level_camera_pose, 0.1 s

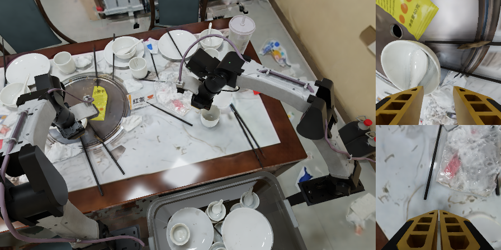R 28 695 435, -36 93 11, 28 0 96, 0. L -396 714 347, -15 97 18, 61 23 -76, 35. Camera 811, 0 90 45, 100 0 0
R507674359464593511528500596000 L401678337485597518561523424035

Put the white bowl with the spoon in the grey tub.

R511673357471595512547503588037 L400684338485597518560523424036
